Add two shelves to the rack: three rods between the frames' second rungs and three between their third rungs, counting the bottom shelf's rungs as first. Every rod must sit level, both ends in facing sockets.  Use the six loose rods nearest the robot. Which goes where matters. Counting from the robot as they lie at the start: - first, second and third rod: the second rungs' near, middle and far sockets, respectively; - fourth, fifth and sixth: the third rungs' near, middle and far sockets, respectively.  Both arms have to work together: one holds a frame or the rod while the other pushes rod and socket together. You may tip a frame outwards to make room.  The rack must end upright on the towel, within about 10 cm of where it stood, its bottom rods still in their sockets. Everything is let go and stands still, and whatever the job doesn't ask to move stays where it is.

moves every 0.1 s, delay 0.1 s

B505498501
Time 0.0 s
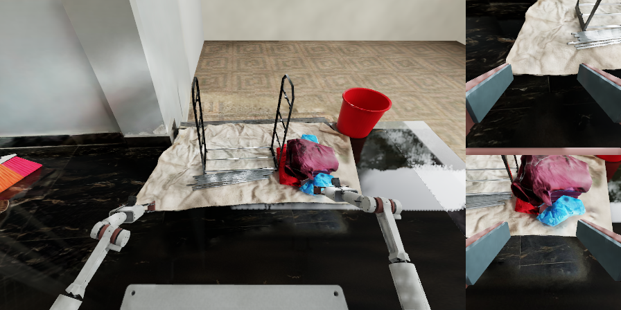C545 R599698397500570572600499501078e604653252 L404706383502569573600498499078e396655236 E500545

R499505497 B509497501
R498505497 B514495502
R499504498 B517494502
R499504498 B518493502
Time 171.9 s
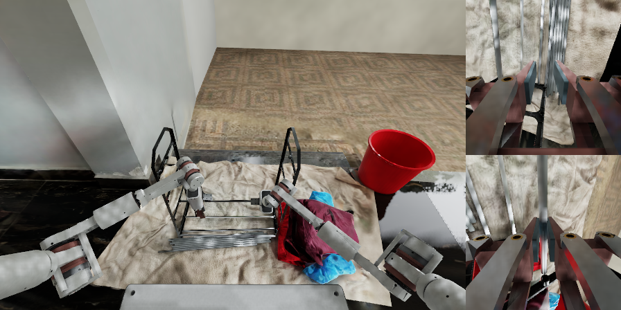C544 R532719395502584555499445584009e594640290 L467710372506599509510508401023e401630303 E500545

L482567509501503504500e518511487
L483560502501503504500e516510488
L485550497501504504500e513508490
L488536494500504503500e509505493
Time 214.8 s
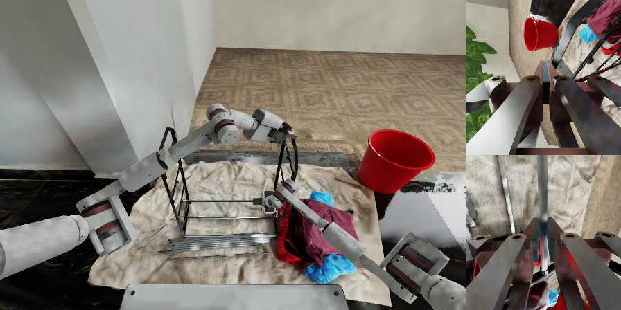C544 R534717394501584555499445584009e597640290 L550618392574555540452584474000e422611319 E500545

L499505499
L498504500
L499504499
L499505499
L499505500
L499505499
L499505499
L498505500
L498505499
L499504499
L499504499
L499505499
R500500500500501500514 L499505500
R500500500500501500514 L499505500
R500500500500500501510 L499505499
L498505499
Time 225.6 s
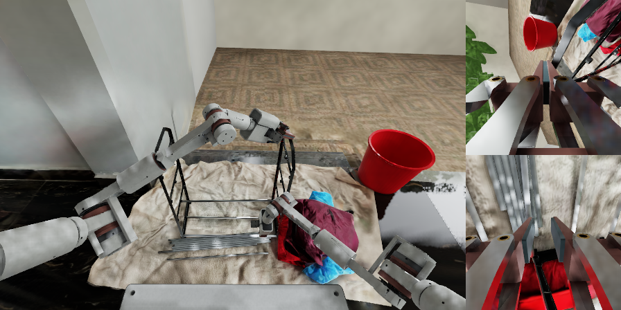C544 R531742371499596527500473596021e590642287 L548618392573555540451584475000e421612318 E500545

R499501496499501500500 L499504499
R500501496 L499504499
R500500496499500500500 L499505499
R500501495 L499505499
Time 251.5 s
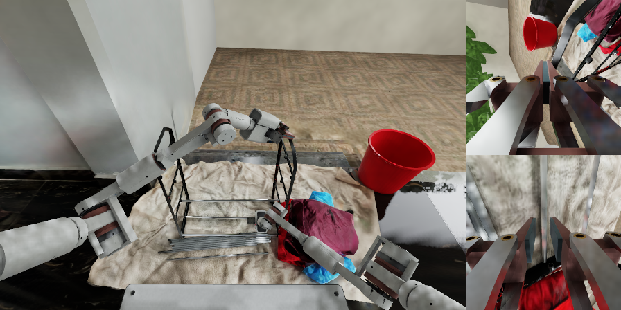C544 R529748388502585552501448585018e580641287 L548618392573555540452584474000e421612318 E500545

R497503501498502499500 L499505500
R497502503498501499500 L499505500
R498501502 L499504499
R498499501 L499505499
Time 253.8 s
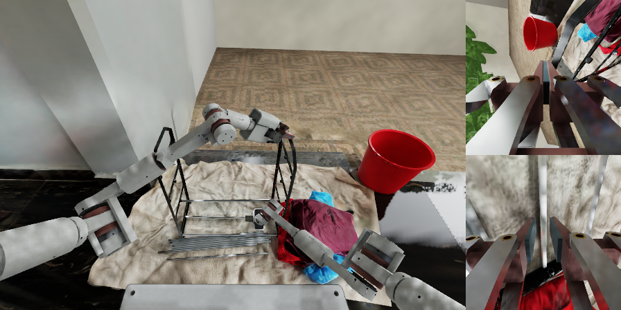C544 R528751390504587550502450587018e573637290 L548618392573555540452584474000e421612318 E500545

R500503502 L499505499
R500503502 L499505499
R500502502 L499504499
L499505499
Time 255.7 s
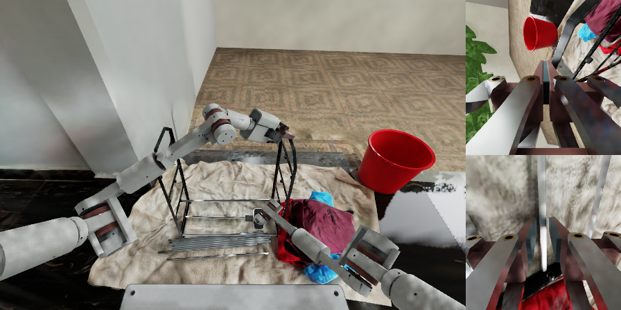C544 R528752391504587550502450587014e571636291 L548618392573555540452584474000e421612318 E500545

R500500500500500500495 L499504499
R500500500500500500495 L499505499
R500500500500500500495 L499505499
R500500500500500500495 L499504499
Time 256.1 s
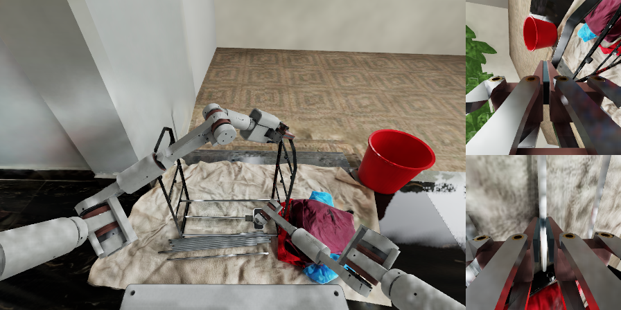C544 R528752391504587550502450587007e570636291 L548618392573555540452584474000e421612318 E500545

R500500500500500500495 L499504499
R500500500500500500495 L499505499
R500500500500500500509 L499505499
L499504499
L499505500
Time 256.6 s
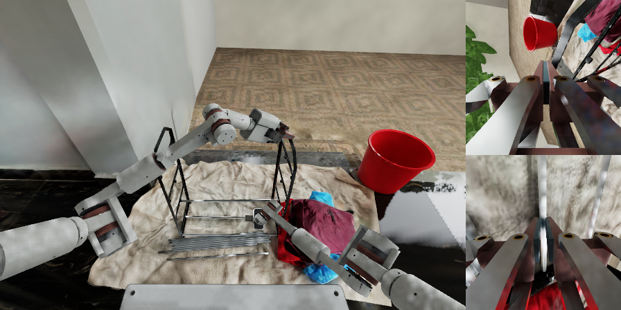C544 R528752391504587550502450587007e570636291 L548618392573555540452584474000e421612318 E500545

L499505500
L499505499
L498504499
L499504499
L499505499
L499505499
L499505499
L499504499
L499504499
L499505500
R500500500500500500514 L499505499
R500500500500500500506 L499504499
L499505499
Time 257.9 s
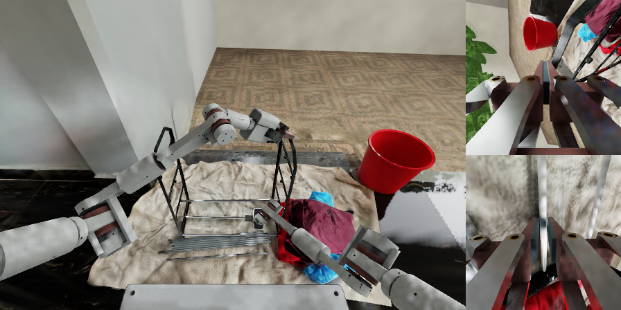C544 R528752391504587550502450587016e570636291 L548618392573555540452584474000e421612318 E500545

L499505499
L499504499
L499505500
L499505499
R500501501 L499505499
R500502501 L499505499
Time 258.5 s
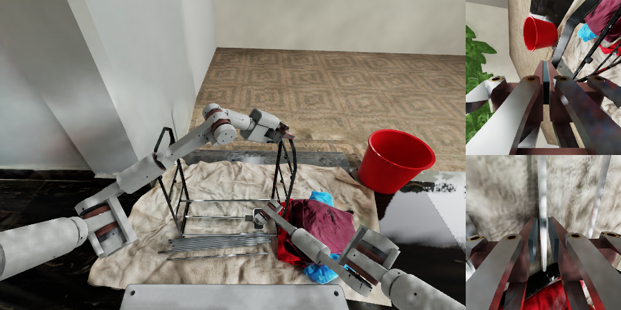C544 R528752391504587550502450587014e570636292 L548618392573555540452584474000e421612318 E500545

R500503502 L499504499
R500503502 L499504499
R500501501500500500495 L499505499
R500501500500500500495 L499505500
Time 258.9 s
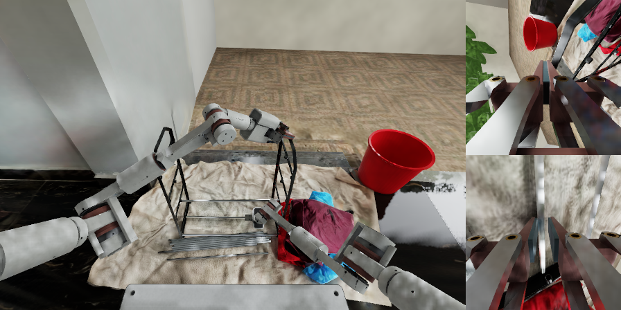C544 R528752393504587550501450587012e568635293 L548618392573555540452584474000e421612318 E500545

R500501500500500500495 L499505499
R500500500500500500495 L499504499
R500500500500500500495 L499504499
R500500500500501500495 L498505499
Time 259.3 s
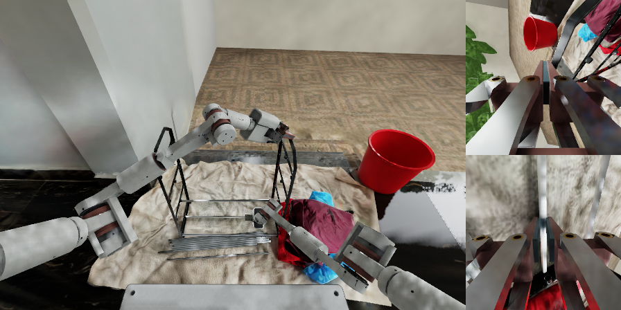C544 R528753393504586550501450587008e568634293 L548618392573555540452584474000e421612318 E500545

R500500499500501500509 L499505499
L499505499
L499504500
L499505500
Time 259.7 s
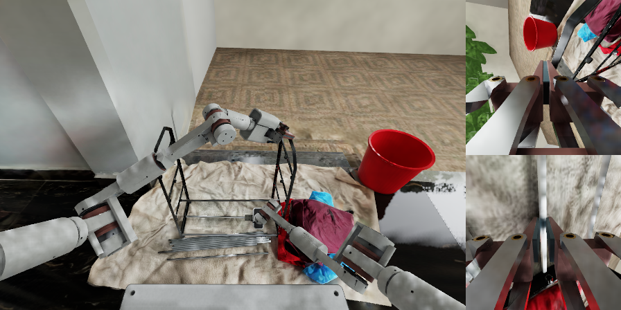C544 R528753392504586550502450587008e568634293 L548618392573555540452584474000e421612318 E500545

L499505499
L499504499
L499505499
L499505499
L499504499
L499505499
L499505499
L499504499
L499505499
R500500500500500500514 L499505499
L499504499
L499504499
R500501500500499500495 L499505499
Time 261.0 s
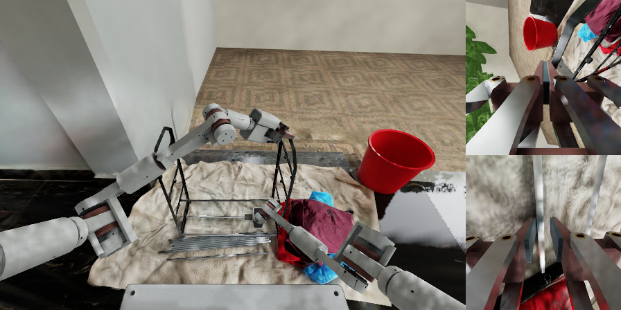C544 R527752393504586551502449586020e568634293 L548618392573555540451584474000e421612318 E500545

R500501500500499500495 L499505500
R500500500500500500495 L499504500
L499505499
L499505499
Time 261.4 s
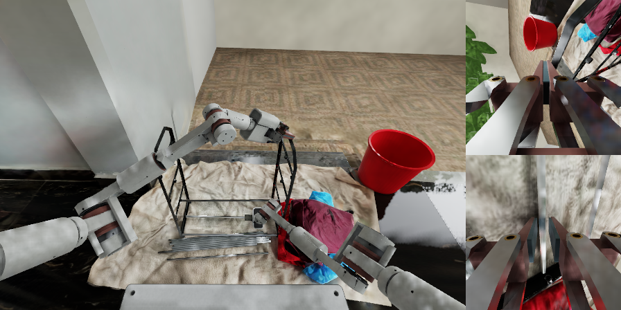C544 R527752393504586550501450587014e568634293 L548618392573555540452584474000e421612318 E500545

L499505499
R500501501 L499504499
R500503501 L499504499
R500502501500500500495 L499505499
R500501500500500500495 L499505499
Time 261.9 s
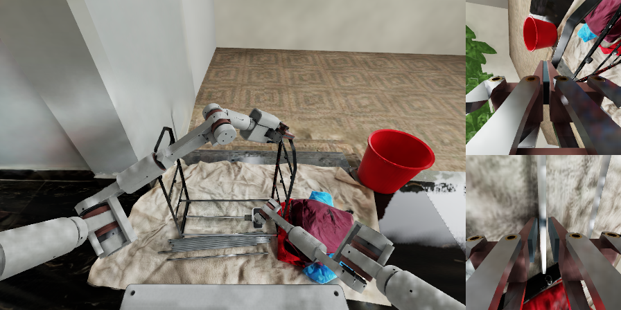C544 R527753393504587550501450587012e567634293 L548618392573555540451584474000e421612318 E500545

R500501500500500500495 L499504499
R501500500500500500495e500500500 L499505500
R500499500500500500495 L499505499
R501500500500500500495 L499504499
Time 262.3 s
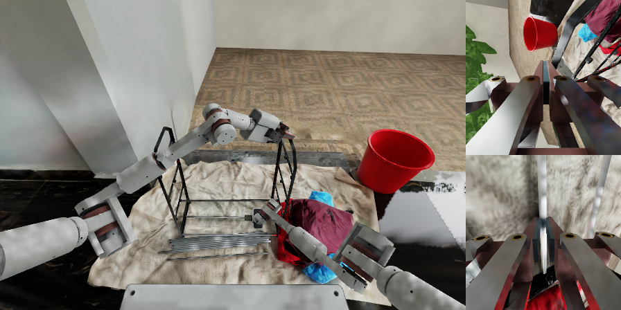C544 R527753393504587550501450587008e567634293 L548618392573555540452584474000e421612318 E500545

R500500500500500500508 L499505499
R500500500 L499505499
L499504499
L499504499
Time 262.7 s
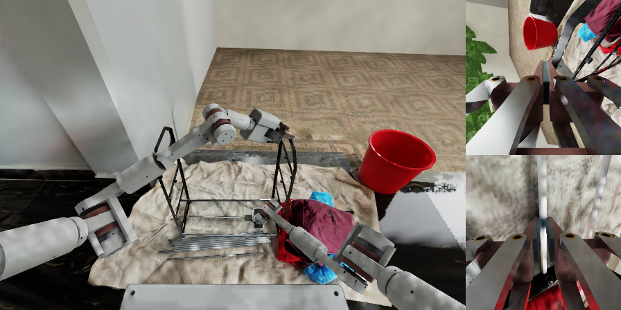C544 R528753393504587550501450587008e568634292 L548618392573555540451584474000e421612318 E500545

L499505500
L499505499
L499505499
L499505499
L499504499
L499504499
L499505499
L499505499
L499505499
L499504500
L499504500
R501500499 L499505499
L499505499
R502500499 L499505499
R501499498 L499505499
R502498499 L499504499
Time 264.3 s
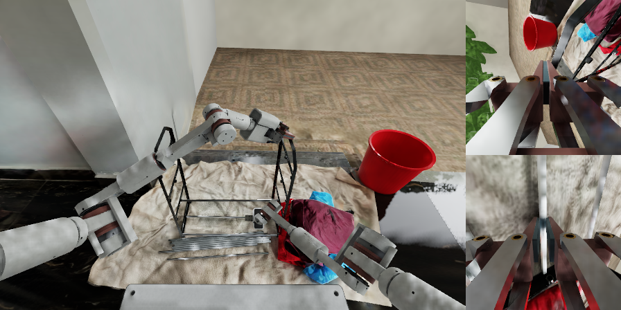C544 R528753392504587550502450587008e569635292 L548618392573555540451584474000e421612318 E500545

R501497500500500499500 L499504499
R501497500 L499505499
R500496500500500499500 L499505499
R499497500 L499505500
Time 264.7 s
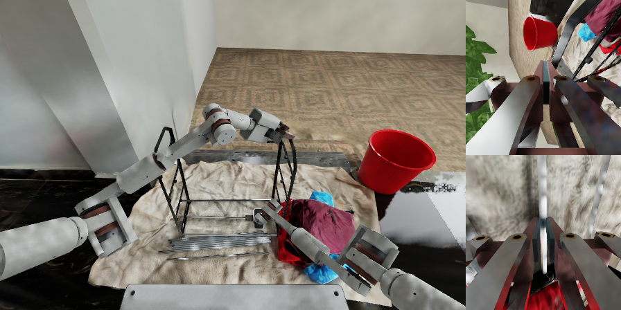C544 R528752392505587550502450587008e570636292 L548618392573555540451584474000e421612318 E500545

L499505500
L499504499
L499504499
L499505499
L499505499
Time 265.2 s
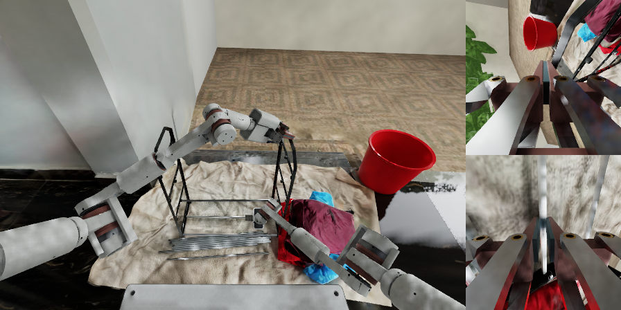C544 R528751392505587550501450587008e570636292 L548618392573555540452584474000e421612318 E500545

L499505499
L499504499
L499505499
L498505499
L499505500
L499505500
L499504499
R499500501 L499504499
R498500501 L499505499
R496499501 L499505499
R496499501 L499504499
R497500500 L499505499
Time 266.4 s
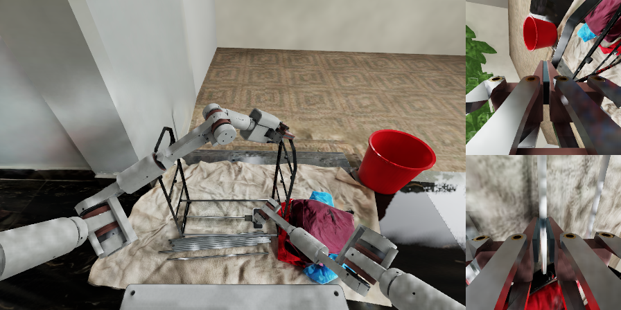C544 R527751391505587549501451587008e569635292 L548618392573555540451584474000e421612318 E500545

L499505500
L499504500
L499505499
L499505499
L498504499
L499505499
L499505499
L499505499
L499505499
L499504499
L499505500
L499505500
R500498501 L499505499
R500497502500500499500 L499505499
R500497502 L499504499
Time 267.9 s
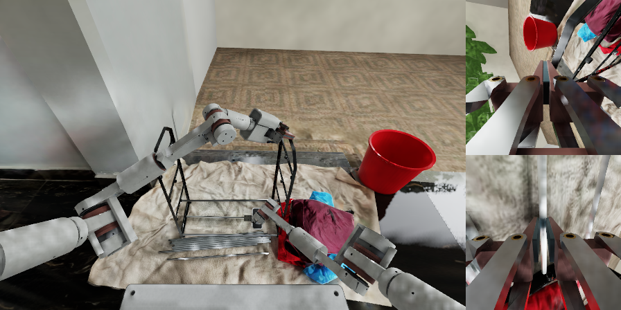C544 R527751392506587550501450587008e568635292 L548618392573555540452584474000e421612318 E500545

R499497502500499499500 L499505499
R499497502 L499505499
R500496502500500499500 L499505499
L499505499
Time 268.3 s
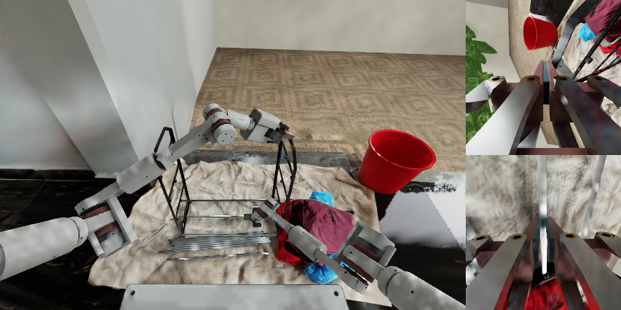C544 R527750392507587549500451587008e568634293 L548618392573555540452584474000e421612318 E500545

L499504499
L499504499
L499505499
L499505499
L499504500
L499505500
L499505499
L499505499
L499505499
L499504499
L499504499
L499505499
R501501499 L499505499
R502501499 L499505499
R503501499 L499505500
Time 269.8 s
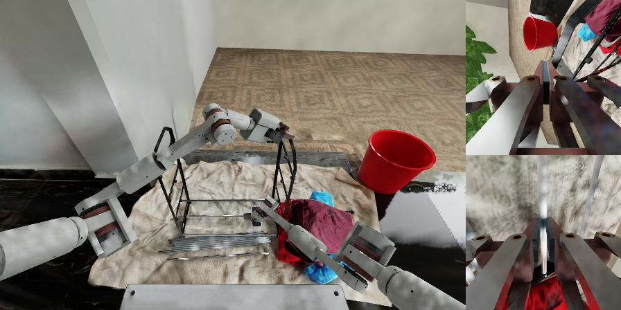C544 R527749393507587550499450587008e568634293 L548618392573555540451584474000e421612318 E500545

R503502499 L499505499
R502501499 L499504499
L499504499
L499505499
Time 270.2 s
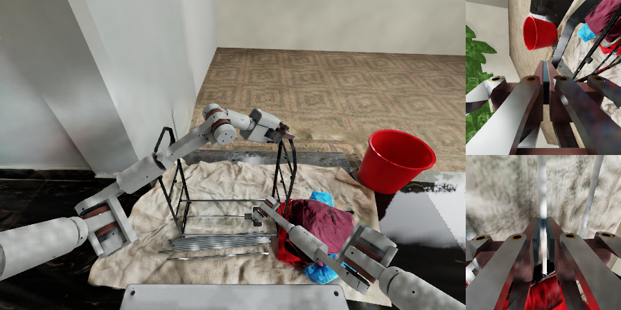C544 R528749392507587550499450587008e569635292 L548618392573555540451584474000e421612318 E500545

L499505499
L499505499
L499505499
L499505500
L499505500
L499505499
L498504499
L499504499
L499505499
L499505499
R501501500 L499505499
L499505499
R502501500 L499505500
R502500500 L499505500
L499505499
L499504499
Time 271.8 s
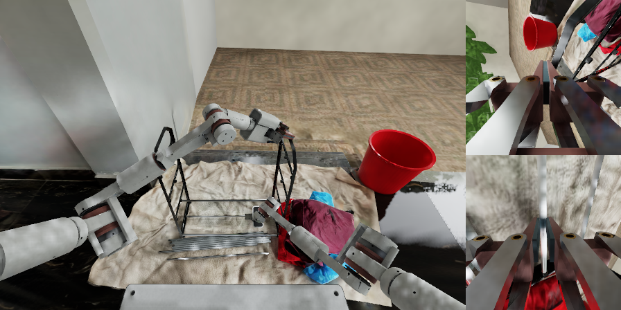C544 R528750392507587550499450587008e570635292 L548618392573555540452584474000e421612318 E500545

L499504499
L499505499
L499505499
L499505499
L499505499
L499505499
L499504499
L499504499
L499505500
L499505500
L499505499
R501501500 L499505499
R501501500 L499504499
R502500500 L498505499
L499505500
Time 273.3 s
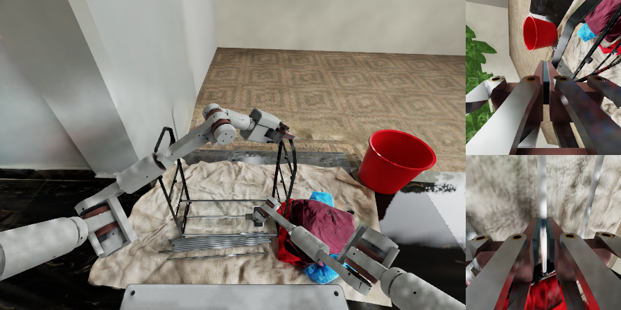C544 R529750392507587550499450587008e570635292 L548618392573555540451584474000e421612318 E500545

L499504499
L499505499
L499505500
L499505499
L499505499
L499504499
L499505499
L499505499
L499505499
L499504500
L499504500
L499505499
L499505499
R501500500500500500514 L499505499
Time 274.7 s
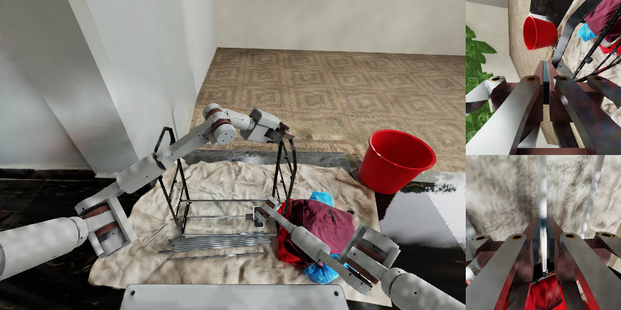C544 R529750392507587550499450587008e571636292 L548618392573555540451584474000e421612318 E500545

R500500500500500500508 L499505499
R500500500500500500505 L499505499
L499505499
L499504499
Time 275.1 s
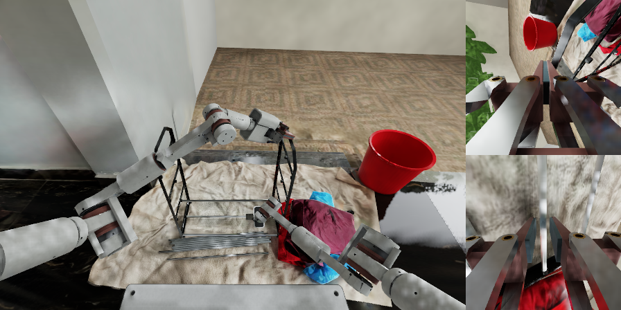C544 R529750392507587550499450587018e572636291 L548618392573555540451584474000e421612318 E500545

L499504499
L499505499
R500499499 L498505500
R500494496 L499505500
R499489493 L499505499
R500490493 L499504499
R499491492 L499505499
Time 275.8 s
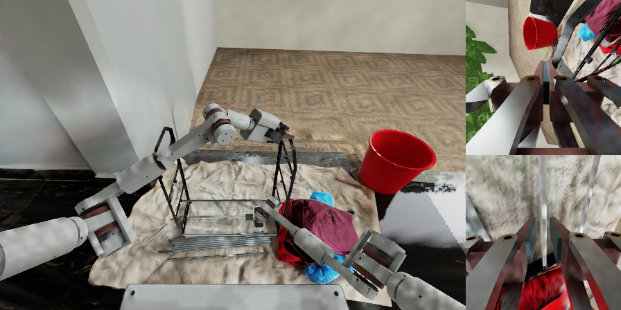C544 R529746390507587550499450587018e575638290 L548618392573555540452584474000e421612318 E500545

R498491490 L499505499
R498491489499500501500 L499504499
R498491489 L499505499
R499494494 L499505499
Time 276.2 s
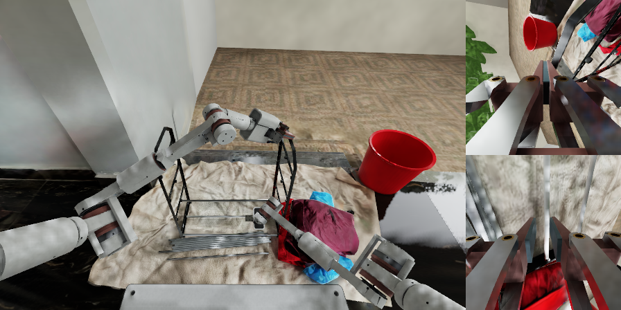C544 R528742386506587549499451587018e580641287 L548618392573555540451584474000e421612318 E500545

R499495493499500501500 L499504500
R499493490 L499505500
R499493488498501501500 L499505499
R498493488 L499505499
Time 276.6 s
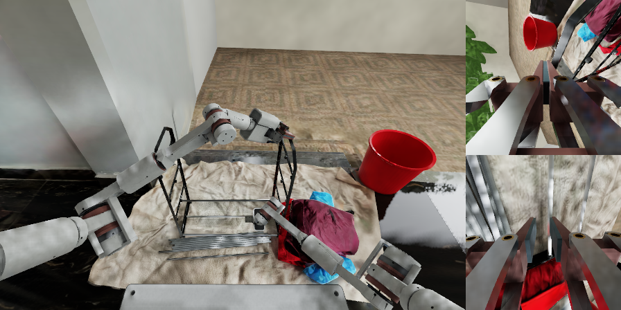C544 R527740382505588547500453588018e583643284 L548618392573555540451584474000e421612318 E500545

R498492489499500502500 L499505499
R499492488499500501517 L499505499
R502492488498501500517 L499505499
R500491489499500501512 L499504499
